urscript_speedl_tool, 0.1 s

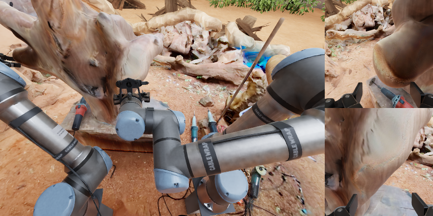R -110 438 477, -14 43 89, 99 0 16, 88. L -758 446 688, 60 50 62, 71 0 -70, 80. Camera 891, 5 74 67, 100 -6 0

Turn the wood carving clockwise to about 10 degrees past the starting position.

speedl(in_tool([0.000, 0.000, 0.000, 0.00, 0.00, 0.00]), a=5) # right
rq_move(0) # right
speedl(in_tool([0.014, -0.032, 0.020, -0.03, -0.02, 0.05]), a=5) # left
rq_move(24) # left
